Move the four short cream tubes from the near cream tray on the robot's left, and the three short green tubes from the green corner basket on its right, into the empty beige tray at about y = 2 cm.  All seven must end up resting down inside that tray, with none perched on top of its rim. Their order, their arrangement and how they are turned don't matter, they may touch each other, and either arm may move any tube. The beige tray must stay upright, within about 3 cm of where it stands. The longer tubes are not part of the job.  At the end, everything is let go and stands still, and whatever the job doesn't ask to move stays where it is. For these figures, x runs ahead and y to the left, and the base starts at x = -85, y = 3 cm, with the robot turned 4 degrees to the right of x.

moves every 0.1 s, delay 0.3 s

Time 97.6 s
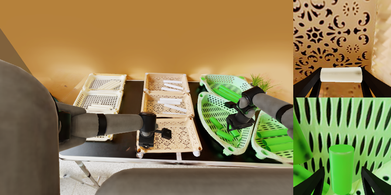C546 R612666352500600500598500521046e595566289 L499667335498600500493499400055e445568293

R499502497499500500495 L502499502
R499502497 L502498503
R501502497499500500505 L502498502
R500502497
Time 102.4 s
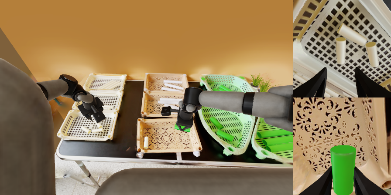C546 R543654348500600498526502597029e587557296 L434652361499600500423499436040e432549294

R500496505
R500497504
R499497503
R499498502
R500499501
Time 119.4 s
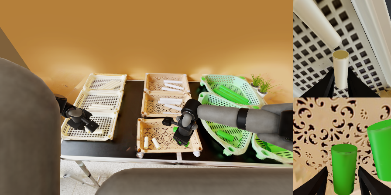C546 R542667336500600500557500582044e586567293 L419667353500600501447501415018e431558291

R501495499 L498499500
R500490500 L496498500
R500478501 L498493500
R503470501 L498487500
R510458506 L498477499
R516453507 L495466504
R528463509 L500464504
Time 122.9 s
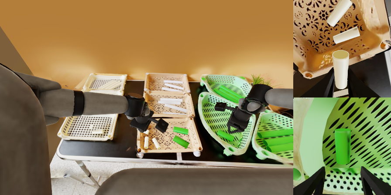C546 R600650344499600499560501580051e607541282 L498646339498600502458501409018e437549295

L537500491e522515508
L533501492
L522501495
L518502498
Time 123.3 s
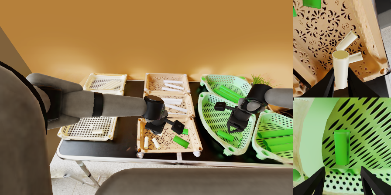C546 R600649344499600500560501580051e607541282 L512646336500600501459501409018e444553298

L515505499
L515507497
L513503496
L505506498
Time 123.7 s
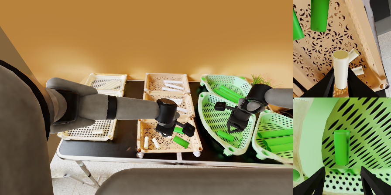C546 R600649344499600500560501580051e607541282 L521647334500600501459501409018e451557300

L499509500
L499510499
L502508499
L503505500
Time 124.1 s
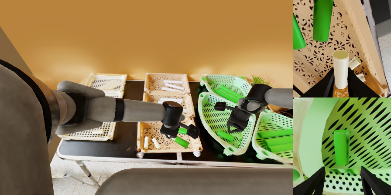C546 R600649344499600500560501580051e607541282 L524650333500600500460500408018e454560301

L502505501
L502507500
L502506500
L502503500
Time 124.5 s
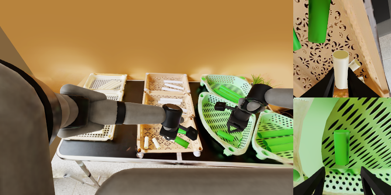C546 R600649344499600500560501580051e607541282 L524652333500600500460499408018e455562300

L502500501
hold
hold
hold
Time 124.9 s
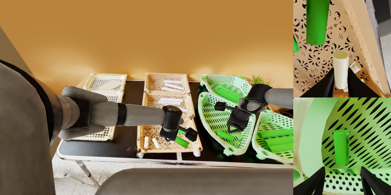C546 R600649344499600500560501580051e607541282 L524654333500600499460499408018e455563300

hold
hold
hold
hold
R499504500 L502503499501503500500
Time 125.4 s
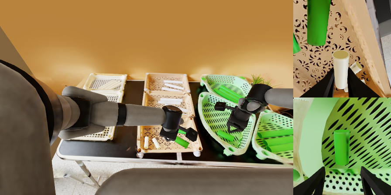C546 R600649344499600500560501580051e607541282 L524654333500600500460500408018e456563300

R499509499 L504506499501507500500
R498520498499500500500 L505513497500510500500
R497528497 L505517497500511500500
R496529497 L503519497500508500500
R495527497499499500500 L502518497500505500500
R497521499 L501515499
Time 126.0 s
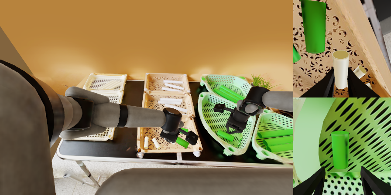C546 R601656345500600500560500580051e605545283 L526659333500600501448501415018e457564300

R497517499 L501513498
R497512500 L502509499
R498509499 L502506499
R498504500500500500473 L502502500500500499515
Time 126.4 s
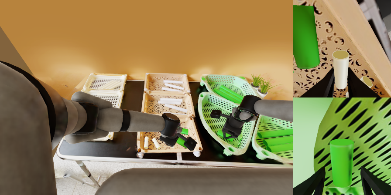C546 R600664344500600499559500580051e603551285 L526665332500600502444501417018e459567300

R499501500500500500473 L501500500500500499515
R499500500500500500486 L499500500499499500510
R500500500500500500495
hold
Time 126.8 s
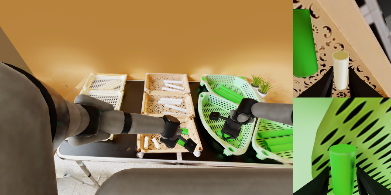C546 R600667344500600499559500580030e602554285 L527667332500600501444501417030e460568299

hold
R499500499500500500506
hold
hold
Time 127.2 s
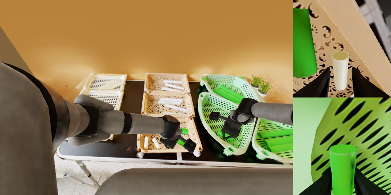C546 R600667344500600499560500580029e602554285 L527667332500600501444501417031e460568299

R499494499 L500493501
R499489499 L500489500
R500477500 L501479500
R507468500 L498471502
R507463502 L488466504501498501500
R504464502 L479464506501497501500
R494470500 L467473508501495501500
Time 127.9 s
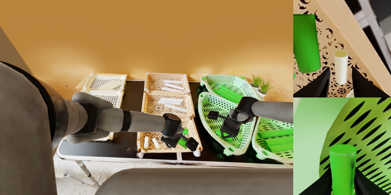C546 R598663343499600499558501581029e603551284 L528662331501600500444501417031e458565300

R487474500 L461483510501492502500
R478481500 L459491510500490502500
R475486500500499500500 L463493509500491501500
R474491500 L465494511501491500500
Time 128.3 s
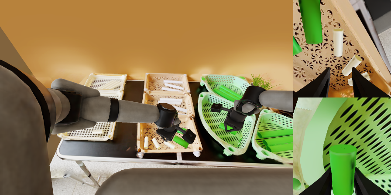C546 R595650344500600500559500581029e606543283 L518650333500600501448501415031e449557300

R468494501 L464495510501491500500
R467495502 L464496509501491500505
R467496502e494510507 L465496508501491500505
R468496503e493512507 L466496508501491500500
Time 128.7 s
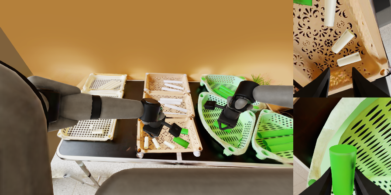C546 R587647344500600500559500581029e605542284 L506649336499600500458500409031e441553297

R468499501 L466497507501491500500
R469502497 L466497507500491500500
R467500498 L466497507500491499500
R466497501 L466497507501492499500
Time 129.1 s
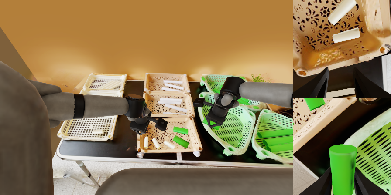C546 R575645346500600501559499581029e602545287 L491647340499600501470501405036e434550293

R466498500499499501500 L465497506501491500500
R467499498 L466497506500491500500
R468499499 L467497507500492500500
R468499500 L466497507500492500500
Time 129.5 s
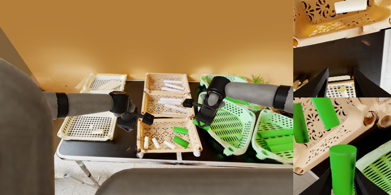C546 R563646346500600500558500581029e597550291 L478646343499600501482501402036e428547289

R468499500 L463499507500490500500
R469500499499499500500 L462499508501490500500
R470500499 L463498507501491501500
R470499499 L464498506500491501500
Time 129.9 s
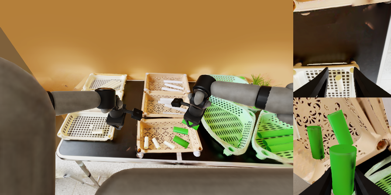C546 R550646347500600500558500582029e592554294 L466645345500600501493501400036e424545285

R469499499 L464498507500491500500
R468501499e477503510 L463499507500492500500
R471502498e477500510 L465501505500493501500
R482500500 L478501502500495500500
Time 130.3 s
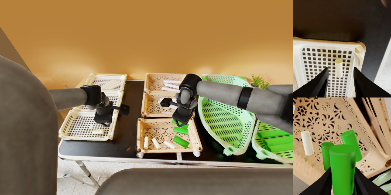C546 R536646348500600500557500582029e583559298 L450644349500600501506501400036e421543282

R483499503 L485504502500497500500
R485503503 L486506503
R484504502 L484507503500498500500
R489503500e489494505 L491504502
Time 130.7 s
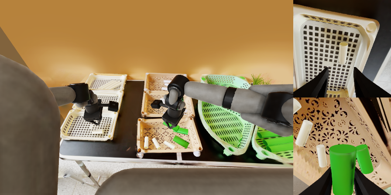C546 R528647346500600498557501582029e577561300 L441645351499600502513502401036e420543281

R497505500e493492504 L496505501
R501506502 L499507501
R500505504 L500508501
R498505502 L502507501
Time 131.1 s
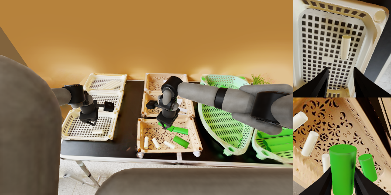C546 R523650346499600498557502582029e572562302 L435647351499600501516501401036e420544280

R499504500 L501505502
R499505499 L500504503
R500507498e496495502 L500505502
R500506497e496494502 L501504502
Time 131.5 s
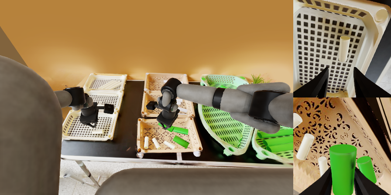C546 R523652348500600500558500582029e571562302 L435650351499600500516500401036e420546281

L501502502
R498495505 L501500503
R499496503 L500499503
R500497502 L500499503
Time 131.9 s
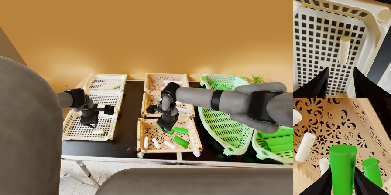C546 R523655346500600498557502582029e570561303 L435652351499600500516500401036e420547281

R500498501 L500499503
L500499502
hold
hold
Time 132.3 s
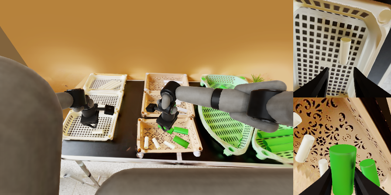C546 R523654347500600499557501582029e569561303 L435652351499600501516501401036e421548281

R502503501 L501503498499502500500
R502507502500499500500 L501507496499505500500
R502513502 L502517494499507500500
R500518501 L501523493499507500500
R498520499 L502526493499504500500
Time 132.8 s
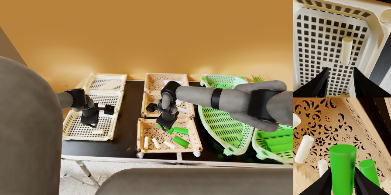C546 R524656348500600499558501582029e569561303 L435653352499600502512502401036e421549282

R498521496 L502523496499502500500
R498518495 L502518499
R497514496 L502514500
R497511496 L502510500
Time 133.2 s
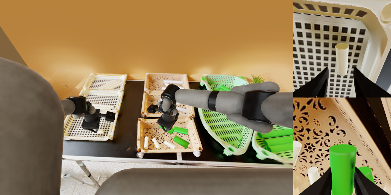C546 R525662349500600500557500582029e566562303 L435662349499600500506500400036e423553282

R497509496 L501507500
R498505496500499500516 L501503501500500499476
R498503496500499500516 L500500500500500500476
R499502496500499500510 L500500499500500500487
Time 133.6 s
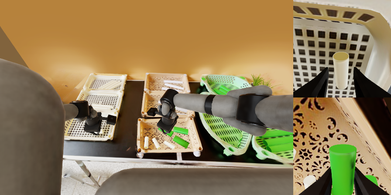C546 R524666349500600500557500582029e564564303 L436667350499600500505500400036e424557283

R499502497 L500500499500500500494
R499502497 L499499499500500500494
R500502497 L500499499500500500494
R500501498 L500500499500500500504
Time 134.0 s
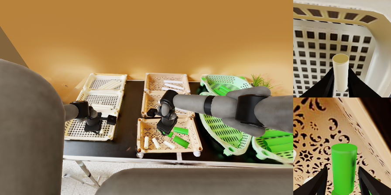C546 R524666349500600500557500582044e564565303 L436667350500600500505500400019e425557283

hold
R500495500 L500495499
R500490499 L500489499
R502480500 L500477500
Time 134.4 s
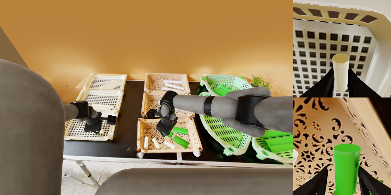C546 R524667348499600499557501582044e564565302 L436667350500600501505501400019e424557283

R505472501 L497468500
R510461504 L503464501
R515455502 L510465500
R527463502500501499507 L523475498
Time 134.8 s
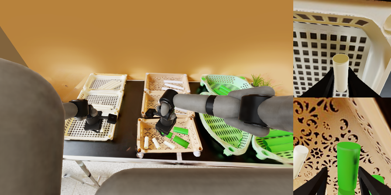C546 R522661347499600499556501583044e568562302 L437660350500600501504501400019e423553282

R536474501500501499507 L529482498
R530488500 L521491497
R528493496499501499506 L525495498499499500500
R529492495500501500506 L531496498
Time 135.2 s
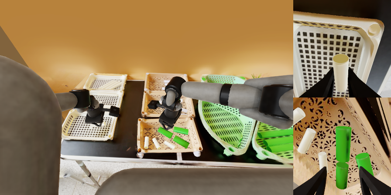C546 R529647347499600500555500583050e576556302 L443650350499600502506502400019e421547282

R536492496500501500510 L542496497
R541494497500501499507 L543496498499500499500
R538494496500501500509 L540496499
R536493497500501500506 L540497499
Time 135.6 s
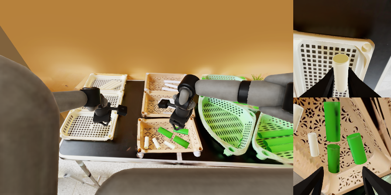C546 R539645345499600500556501583057e584551299 L452649350498600501507501400019e423547284

R538493498500501499510 L540497498499500499500
R538494497500500500507 L541497498
R537493497501500500509 L541497498499499500500e517513511
R538493497501501500506 L541497497e518514511
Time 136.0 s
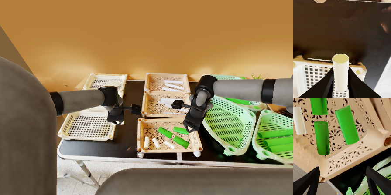C546 R553644343500600499556501583068e593545294 L467648350499600501508501400019e428550288

R537493497500501500505 L542498497
R537493497 L540497499
R536493497 L539498499500499499500
R534493497 L535500499
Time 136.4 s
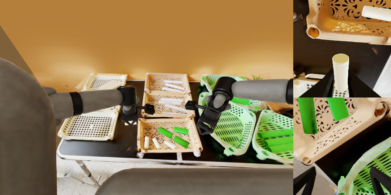C546 R567643341499600499556501583078e599539289 L482647350499600501509501400019e435555293

R523494498 L522501498
R519495499 L517503499
R517495500 L515505500
R519495499 L515507499
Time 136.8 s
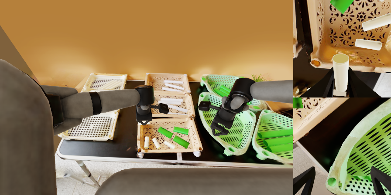C546 R582642338500600499557501582079e604534284 L499646350501600501509501400019e443559297

R513495500 L513504498
R512496501 L505507498
R511497501 L499510499
R513496501 L499510498
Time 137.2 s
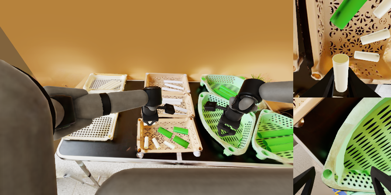C546 R585641338499600499556501583079e606532282 L504648350501600501510500400019e447562299

R512496500 L501508499
R509496501e504500495 L502506500
R509497501 L501506500
R508498500 L501506500
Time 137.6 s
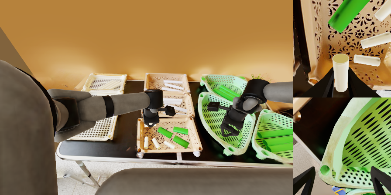C546 R588641337499600499556501583079e606531280 L504651350500600500511500401019e449563299

R506500497 L501505500
R505499498 L501503500
R502499499
R502499499
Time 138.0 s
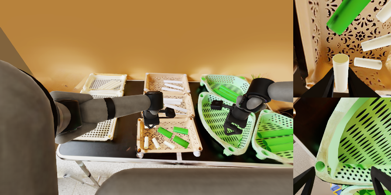C546 R591640338500600501556500583079e607531279 L504654349500600500511500401019e450565298

R502499499
R502499499
hold
hold
hold
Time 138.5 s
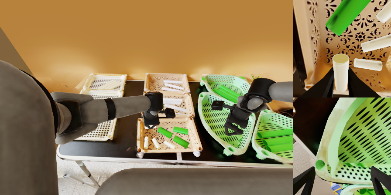C546 R592640338500600500556500583079e608531279 L504654349500600500510500401019e450565298

hold
L500503501
L500506502
L500513501500499501500
L500517502
L502518501
L501516501
